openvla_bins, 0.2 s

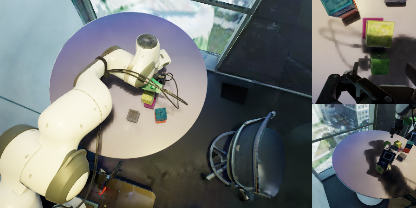R -27 -104 977, 0 31 95, -96 -28 9, 87. Camera 1051, 0 -30 -95

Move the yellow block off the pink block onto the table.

127 134 124 128 128 128 255
